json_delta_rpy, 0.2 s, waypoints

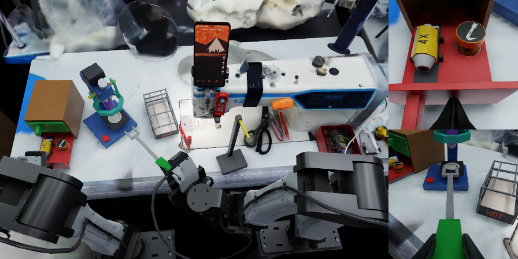R 174 110 111, 75 61 -26, 63 -78 0, 21. L 221 443 37, 81 -5 -58, -7 -100 -1, 0. Camera -105 65 826, 47 -4 -88, -8 -100 0

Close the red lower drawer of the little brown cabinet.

{"right": {"position": {"x": -0.1, "y": 0.1, "z": 0.0}, "grip": 0.00}, "left": {"position": {"x": 32.9, "y": 2.9, "z": 2.2}, "rotation": {"roll": -0.1, "pitch": -0.5, "yaw": 2.0}}}
